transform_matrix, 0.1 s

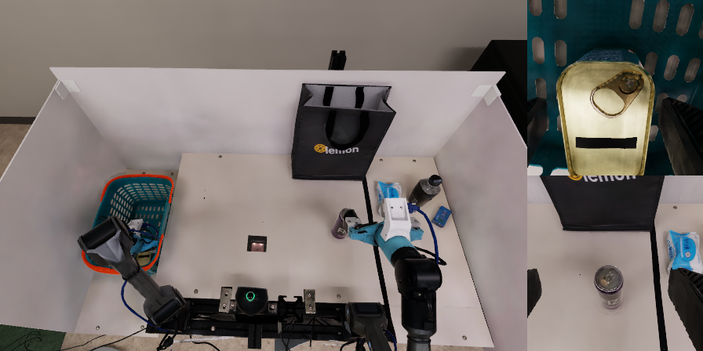R 210 -277 487, 77 4 -63, 4 -100 -1, 92. L 219 486 40, -2 -1 -100, 12 -99 1, 81. Camera -114 -15 1198, 52 3 -85, 3 -100 -1
right matrix: 0.633 0.039 0.773 0.210 0.015 -0.999 0.038 -0.277 0.774 -0.012 -0.633 0.487; gripper: 0.092
left matrix: 0.993 0.119 -0.016 0.219 0.119 -0.993 -0.011 0.486 -0.018 0.009 -1.000 0.040; gripper: 0.081

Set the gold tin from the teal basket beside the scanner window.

right matrix: 0.633 0.039 0.773 0.210 0.016 -0.999 0.038 -0.277 0.774 -0.012 -0.633 0.487
left matrix: 0.994 0.111 -0.026 0.216 0.110 -0.994 -0.012 0.482 -0.028 0.009 -1.000 0.032; gripper: 0.040
